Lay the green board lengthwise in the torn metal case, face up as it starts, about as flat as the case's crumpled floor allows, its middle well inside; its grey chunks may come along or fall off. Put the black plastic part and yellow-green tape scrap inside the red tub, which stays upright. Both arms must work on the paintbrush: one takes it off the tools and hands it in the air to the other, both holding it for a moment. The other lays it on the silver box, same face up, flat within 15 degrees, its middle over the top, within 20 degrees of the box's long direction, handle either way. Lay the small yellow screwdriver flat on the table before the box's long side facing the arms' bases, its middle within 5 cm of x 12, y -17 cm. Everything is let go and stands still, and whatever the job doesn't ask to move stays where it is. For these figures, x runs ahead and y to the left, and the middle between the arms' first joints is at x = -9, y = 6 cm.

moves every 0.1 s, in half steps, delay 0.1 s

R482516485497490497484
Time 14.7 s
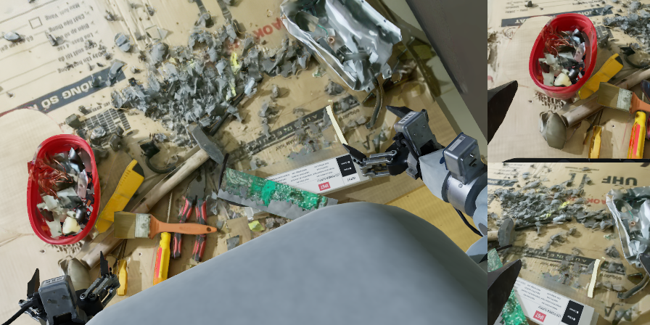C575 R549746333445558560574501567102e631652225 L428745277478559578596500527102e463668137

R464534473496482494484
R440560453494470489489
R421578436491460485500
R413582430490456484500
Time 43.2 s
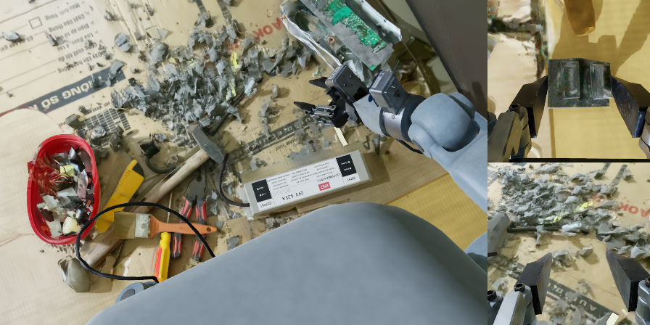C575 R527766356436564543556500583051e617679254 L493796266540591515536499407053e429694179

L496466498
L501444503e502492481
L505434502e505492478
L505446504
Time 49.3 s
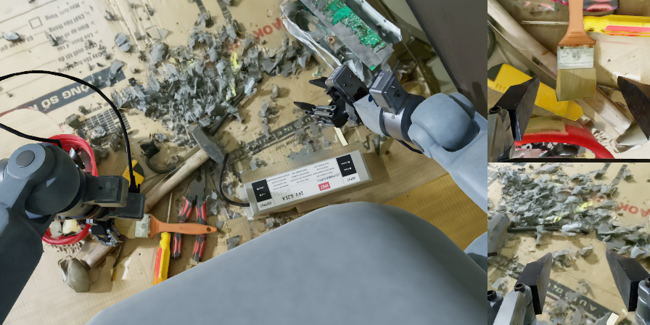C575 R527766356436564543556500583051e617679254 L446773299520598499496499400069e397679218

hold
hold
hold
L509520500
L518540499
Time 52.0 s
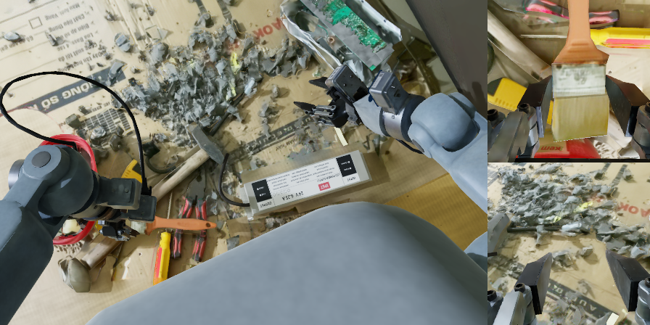C575 R527766356436564543556500583051e618679254 L450775299520598498494500400045e397678221

hold
hold
R490498478500494500500 L521496512499502497490
R480496458502488501500 L541490525501502494490
R462494424502478501500 L574484544500504491490
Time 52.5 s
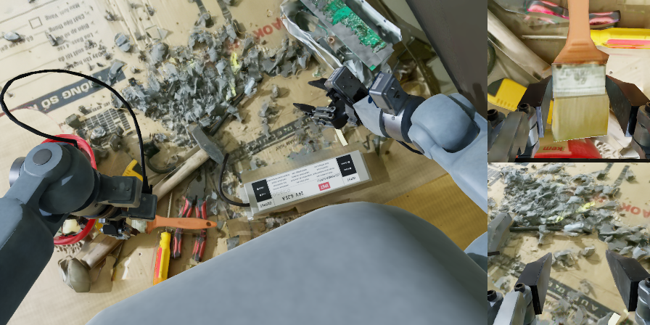C575 R526766354435564542554500584051e618678254 L452775300521598498494499400045e398678223

R452492402499472502500 L587480555499506488490
R445488388499468502500 L587480555499506488490e531506571
R443488384501468503500 L569484546499504493490e526498564
R443488384498468504500 L544490533500504496490
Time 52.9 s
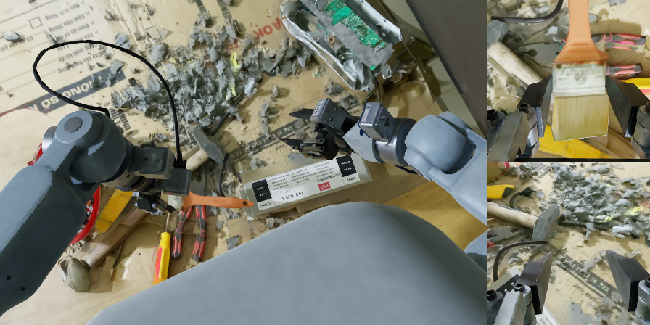C575 R517764335428563529536499593051e622675252 L469771310529596497490499400046e404681234

R445488388498468504500 L536492523
R454488407501474503500 L514500508
R462492419499478502500 L507500503
R474494442499484502500 Le490484513
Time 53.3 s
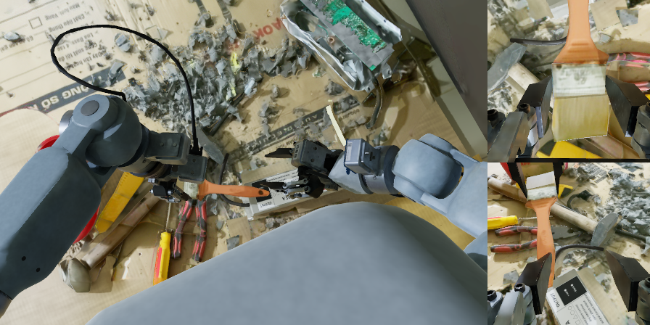C575 R507762315423562514517499599051e624672252 L475769314531595496489500401046e407681239

R480494462500488500500 Le487482514
R489498480 L493502501
R494498493
hold
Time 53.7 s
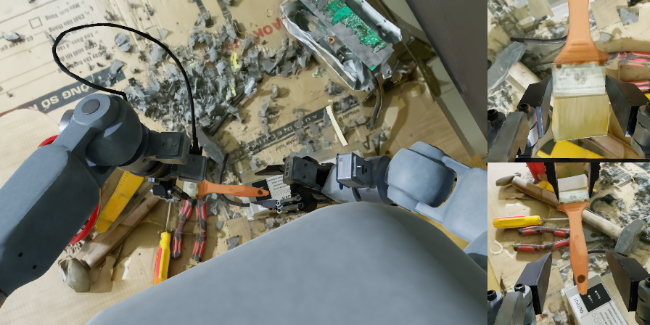C575 R504761309422562508510500599051e624672252 L474769314530595496489500401046e406679241

hold
hold
hold
hold
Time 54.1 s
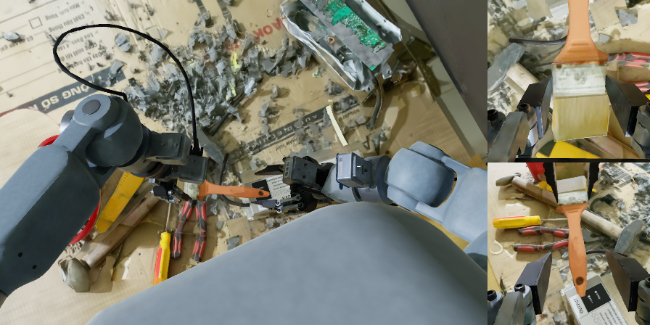C575 R504761309422562508510500599051e624672252 L475770314530595496489499401046e406679241

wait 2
R481516503500498500495
R463532505500496500495
R463538505
R473540506499498502500
